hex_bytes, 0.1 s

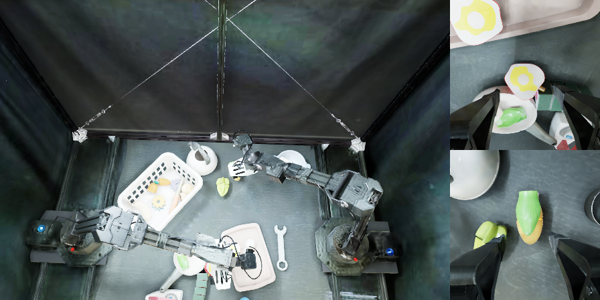R 86 1177 495, -30 92 26, 92 20 35, 49. L -4 1189 145, -13 99 1, 11 2 -99, 62. Camera 1249, 3 90 44, 100 -3 0

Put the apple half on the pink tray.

80080080080080080037782180381282276B827001
